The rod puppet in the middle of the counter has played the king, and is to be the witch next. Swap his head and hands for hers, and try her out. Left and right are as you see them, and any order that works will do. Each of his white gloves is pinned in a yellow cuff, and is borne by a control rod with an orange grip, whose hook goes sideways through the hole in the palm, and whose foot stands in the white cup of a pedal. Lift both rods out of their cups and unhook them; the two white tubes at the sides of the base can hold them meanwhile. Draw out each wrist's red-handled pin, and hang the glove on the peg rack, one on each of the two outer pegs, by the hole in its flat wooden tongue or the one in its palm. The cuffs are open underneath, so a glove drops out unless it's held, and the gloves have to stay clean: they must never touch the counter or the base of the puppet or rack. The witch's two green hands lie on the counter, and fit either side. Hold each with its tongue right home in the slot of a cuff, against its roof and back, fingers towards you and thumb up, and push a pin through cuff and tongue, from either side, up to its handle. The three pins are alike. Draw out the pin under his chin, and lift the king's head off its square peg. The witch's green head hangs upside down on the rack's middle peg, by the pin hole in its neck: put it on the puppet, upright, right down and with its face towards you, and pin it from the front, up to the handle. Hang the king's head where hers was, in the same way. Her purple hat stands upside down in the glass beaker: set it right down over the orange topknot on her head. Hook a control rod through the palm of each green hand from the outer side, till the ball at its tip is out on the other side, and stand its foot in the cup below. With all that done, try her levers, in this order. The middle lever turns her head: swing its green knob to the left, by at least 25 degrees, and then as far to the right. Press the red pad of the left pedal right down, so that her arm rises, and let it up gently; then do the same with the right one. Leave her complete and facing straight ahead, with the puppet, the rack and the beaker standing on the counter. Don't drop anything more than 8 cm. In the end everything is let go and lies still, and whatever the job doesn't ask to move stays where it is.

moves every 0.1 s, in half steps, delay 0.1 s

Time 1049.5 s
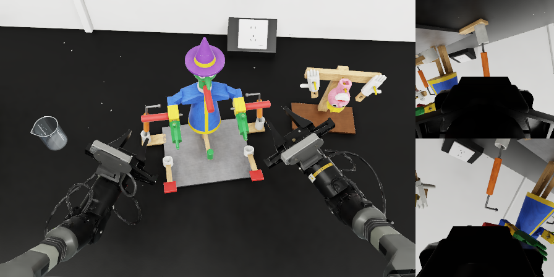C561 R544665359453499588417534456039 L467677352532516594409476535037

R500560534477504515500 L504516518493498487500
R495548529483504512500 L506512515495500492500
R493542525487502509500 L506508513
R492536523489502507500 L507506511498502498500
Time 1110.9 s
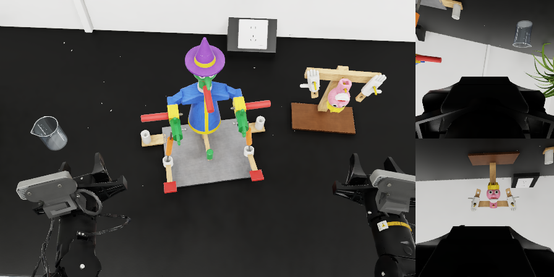C561 R586654328513524596401498514060 L447653325481528594404515476059

done
